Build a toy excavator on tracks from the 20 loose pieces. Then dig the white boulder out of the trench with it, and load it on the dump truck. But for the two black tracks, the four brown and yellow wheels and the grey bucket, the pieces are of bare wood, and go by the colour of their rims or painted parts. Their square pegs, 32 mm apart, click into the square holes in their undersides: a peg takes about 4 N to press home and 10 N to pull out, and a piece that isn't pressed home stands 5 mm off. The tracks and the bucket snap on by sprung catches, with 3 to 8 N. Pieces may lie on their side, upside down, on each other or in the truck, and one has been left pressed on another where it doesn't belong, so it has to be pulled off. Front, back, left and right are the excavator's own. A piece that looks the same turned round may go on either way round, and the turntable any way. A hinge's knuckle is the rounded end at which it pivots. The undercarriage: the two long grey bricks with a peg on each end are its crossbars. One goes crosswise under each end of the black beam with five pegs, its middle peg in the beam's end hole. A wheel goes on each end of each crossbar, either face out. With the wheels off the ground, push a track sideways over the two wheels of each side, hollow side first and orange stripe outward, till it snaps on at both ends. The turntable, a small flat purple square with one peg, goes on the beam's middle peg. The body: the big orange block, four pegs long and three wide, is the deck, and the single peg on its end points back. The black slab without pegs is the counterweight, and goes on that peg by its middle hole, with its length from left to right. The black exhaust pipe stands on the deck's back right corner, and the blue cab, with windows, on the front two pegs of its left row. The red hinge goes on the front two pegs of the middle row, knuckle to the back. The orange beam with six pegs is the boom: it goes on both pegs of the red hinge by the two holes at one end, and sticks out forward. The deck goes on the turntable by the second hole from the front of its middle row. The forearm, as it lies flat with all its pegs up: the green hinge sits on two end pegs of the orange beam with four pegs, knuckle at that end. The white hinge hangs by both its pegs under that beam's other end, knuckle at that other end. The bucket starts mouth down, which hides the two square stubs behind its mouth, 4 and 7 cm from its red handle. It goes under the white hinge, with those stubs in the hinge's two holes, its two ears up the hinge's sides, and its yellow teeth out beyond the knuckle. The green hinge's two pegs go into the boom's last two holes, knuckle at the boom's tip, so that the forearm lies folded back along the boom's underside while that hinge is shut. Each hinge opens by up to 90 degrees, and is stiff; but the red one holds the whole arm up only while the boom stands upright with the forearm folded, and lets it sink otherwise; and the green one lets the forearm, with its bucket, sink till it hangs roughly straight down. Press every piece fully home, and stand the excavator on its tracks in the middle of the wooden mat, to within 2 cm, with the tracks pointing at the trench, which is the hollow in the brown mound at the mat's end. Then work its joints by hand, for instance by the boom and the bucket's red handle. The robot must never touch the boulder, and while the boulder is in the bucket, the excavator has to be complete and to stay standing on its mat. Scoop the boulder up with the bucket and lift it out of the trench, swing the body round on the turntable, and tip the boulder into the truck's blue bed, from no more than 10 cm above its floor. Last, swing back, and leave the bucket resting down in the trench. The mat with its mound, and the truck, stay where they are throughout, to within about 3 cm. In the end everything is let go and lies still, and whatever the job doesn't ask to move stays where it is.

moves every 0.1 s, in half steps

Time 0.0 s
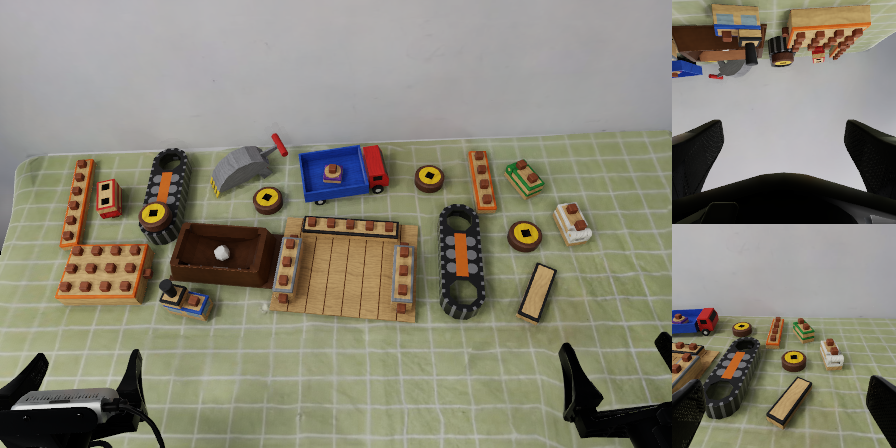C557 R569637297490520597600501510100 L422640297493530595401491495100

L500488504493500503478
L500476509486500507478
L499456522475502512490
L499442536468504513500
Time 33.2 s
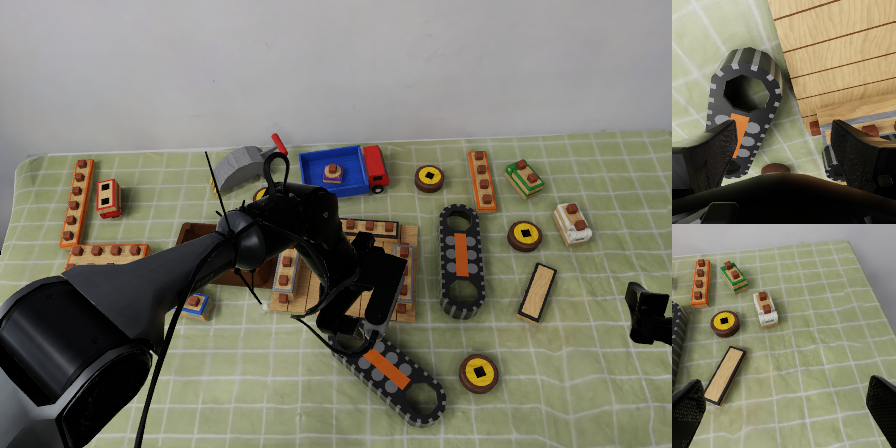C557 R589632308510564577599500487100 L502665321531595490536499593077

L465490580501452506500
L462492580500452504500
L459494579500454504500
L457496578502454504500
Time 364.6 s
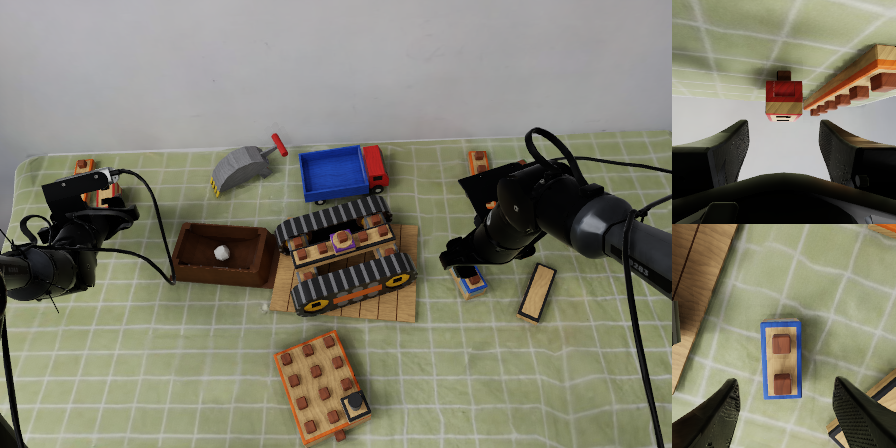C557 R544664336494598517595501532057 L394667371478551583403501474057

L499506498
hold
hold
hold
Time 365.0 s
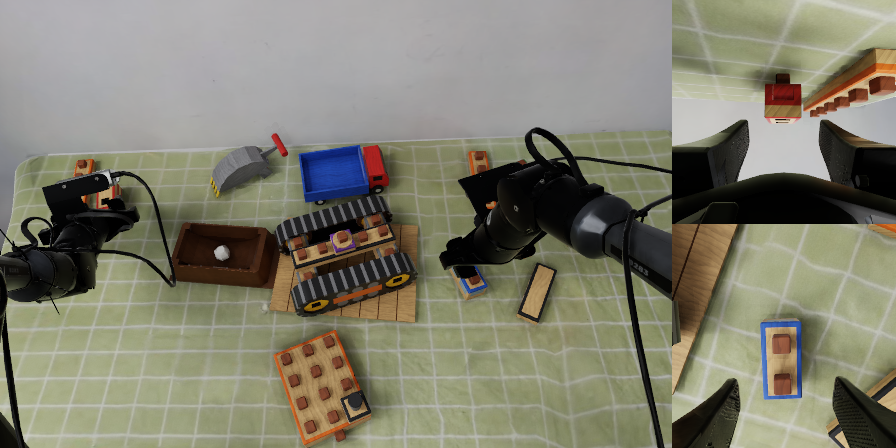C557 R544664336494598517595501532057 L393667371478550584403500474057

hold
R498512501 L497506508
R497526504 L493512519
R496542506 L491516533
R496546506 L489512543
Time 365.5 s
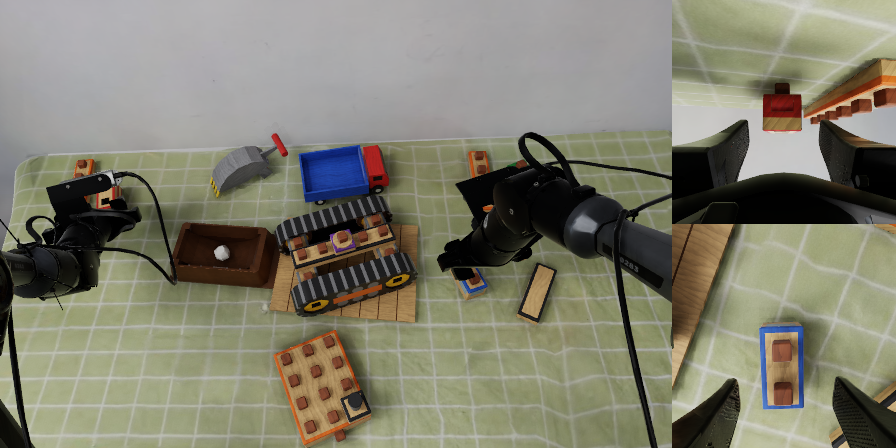C557 R543668337494598516595501532057 L393670373478551583403500474057

R497544504 L491508542
R497536504 L492508535
R497530504 L495508527
R497526504 L495508522
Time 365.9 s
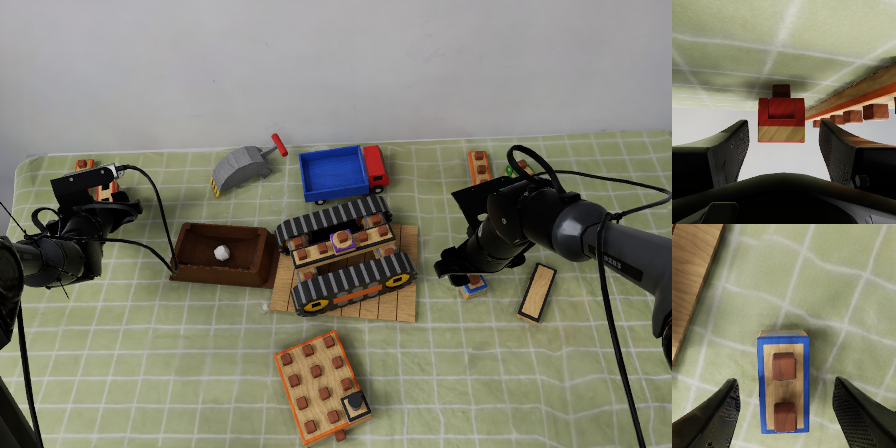C557 R543674337494598516595501532057 L391672378478550584403500474057

R499524503 L497506521
R499518503 L499502516
R500518500 L499502516
R500518500 L499504516
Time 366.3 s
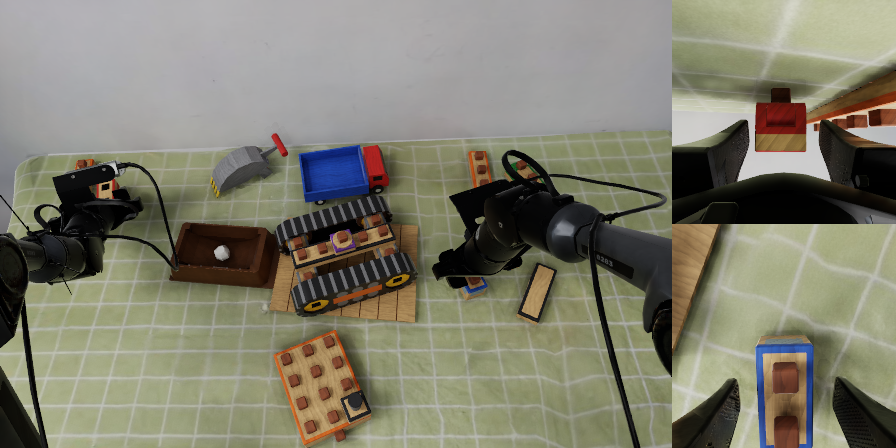C557 R543676338493598516595501533057 L391674380478550584403500475057

R500518500 L499504516
R500514500 L500502513
R500508500 L502498508
R500506500 L501496506
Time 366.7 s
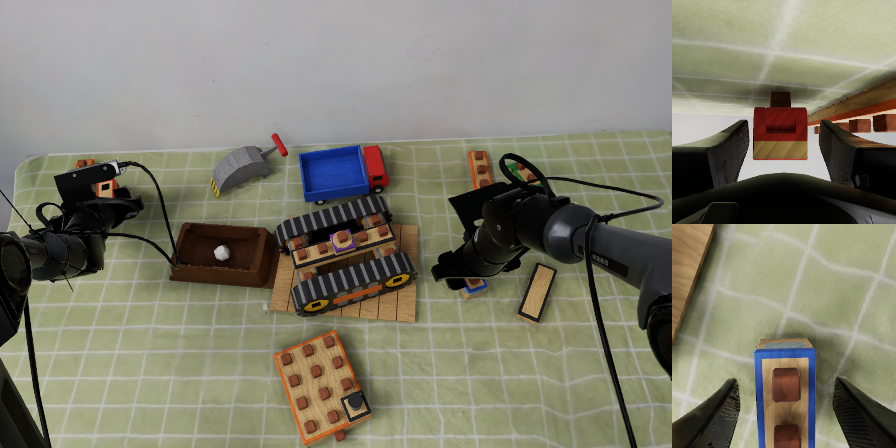C557 R543678338493598516595501532057 L390674382478550584403500475057

R502504499 L503496505
R500504500 L503496505
R500504500 L502498504
R502504499 L502498504
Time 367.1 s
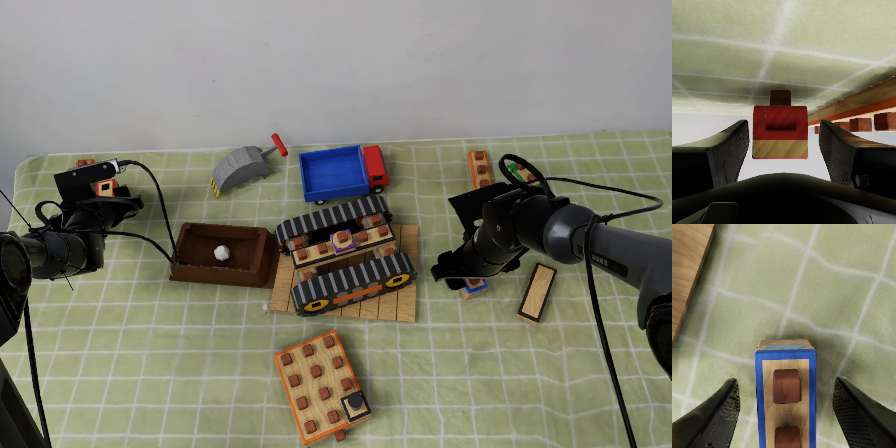C557 R542678338493598516595501532057 L390674382478551583403500474057

R502504499
hold
hold
hold
hold
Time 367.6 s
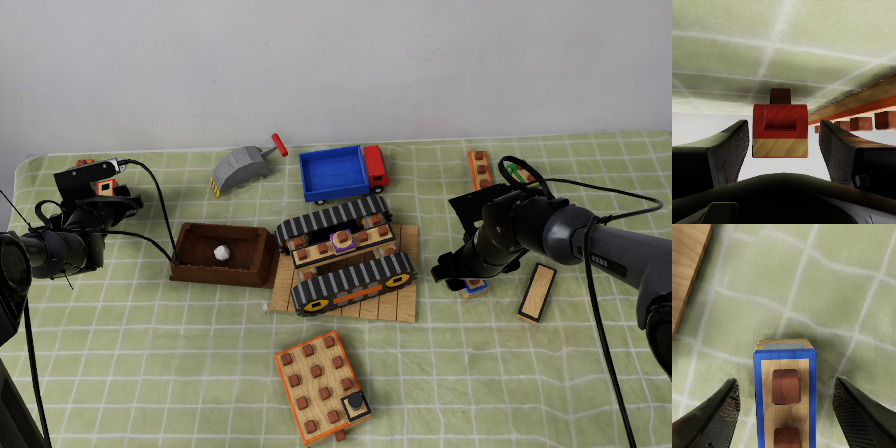C557 R543678338493598517595501532057 L390674382478551583403500474057

R500500500499500498460 L500500500500498500460
R500500500499500498460 L500500500500498500460
R500500500500500500475 L500500500500500500475
R500498500500500500488 L500500500500500500487
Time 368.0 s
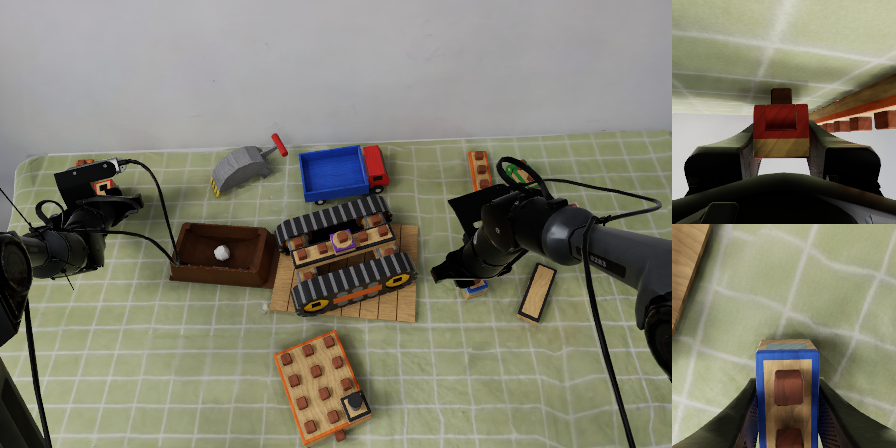C557 R543678338494598517595500532031 L390674382477551583403500474031

R500498500500500500488 L500500500500500500487
R500498500500500500488 L500500500501500502487
R500480500 L499482498
R498462501 L498464496500500500490
R485436500499500503490 L496450486498492490490
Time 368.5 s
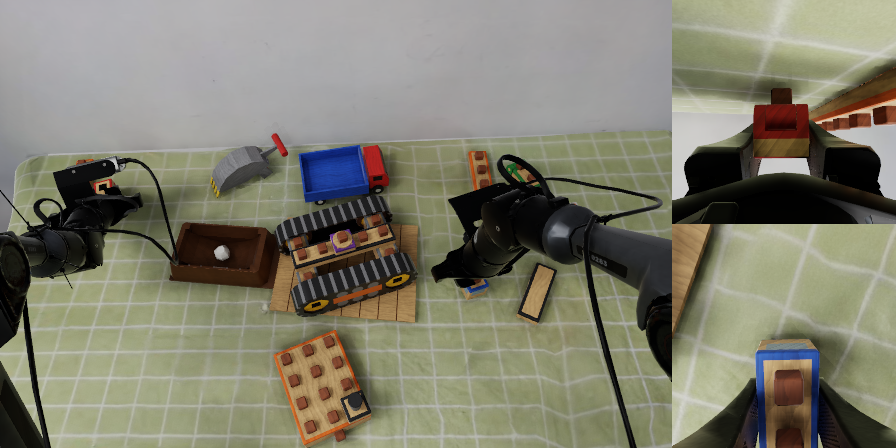C557 R543677338494599516595500532031 L390672382478552583403499474031

R471412505 L493440479499484483490
R455404503502498504490 L492450473500478476490
R446408497 L492466468499476474490
R446414492 L496478467498478472490
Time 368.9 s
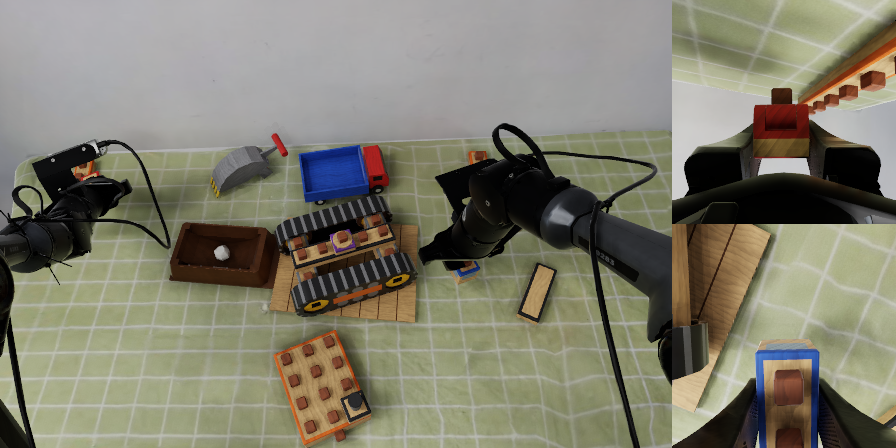C557 R537665338494599516594500534031 L390665379475554580406508466031

R441422492 L498480468498478472490
R437426492503500505490 L500478467498478472490
R435432493504500505490 L500478467499478474490
R430440491507498506490 L503480468498478472490
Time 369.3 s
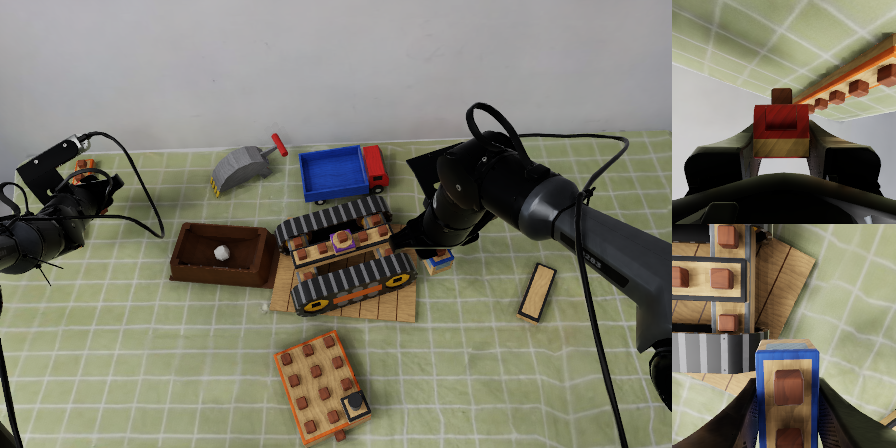C557 R525654337492598516594502535031 L390662374474560576414521454031

R425444491508500507490 L506482466500478471490
R425450491508500507490 L509482467500480471490
R422458490508500507490 L512482468500480471490
R422466488508500507490 L513480467499482470490
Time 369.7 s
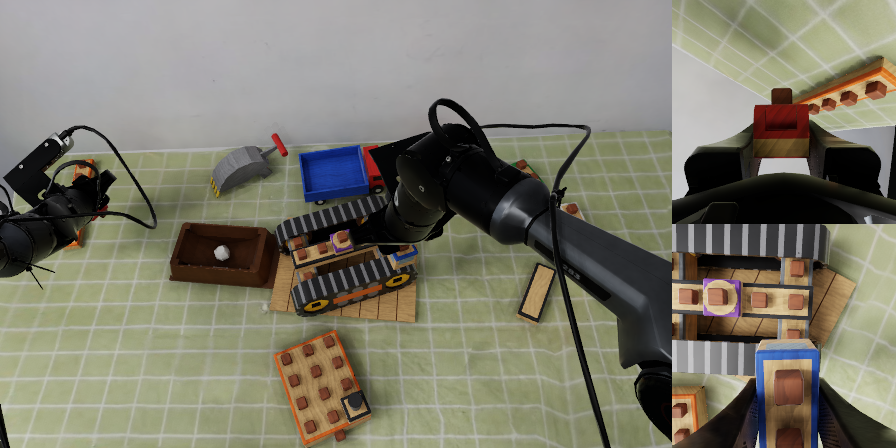C557 R512647336487597521593505536031 L392659370476564573423533445031

R423472487508500507490 L516480468500482471490
R422474484506500508490 L518480467499482470490
R421474482506500508490 L520482467499482470490
R422476479507500510490 L521482468499482470490
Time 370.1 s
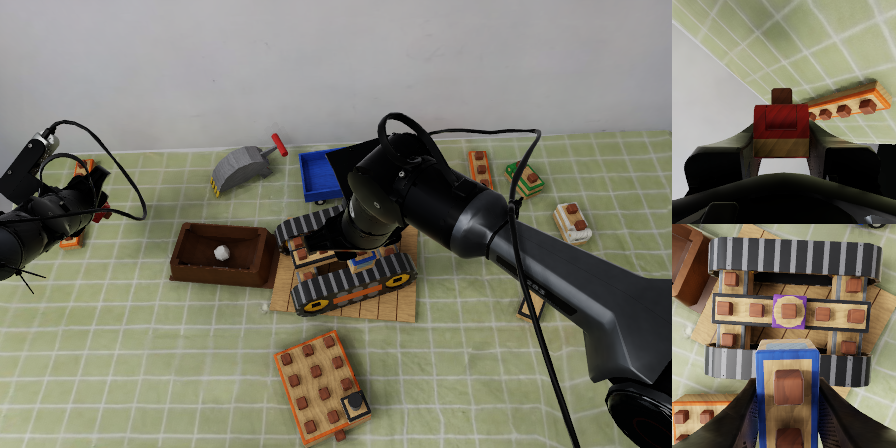C557 R498644333482595525593508537031 L395656366480568570435544439031

R424480474506500508490 L522482467499482470490
R421482468504500509490 L523480469501482469490
R423484468504500509490 L525480468500484471490
R428492459502500508490 L528480469500488471490
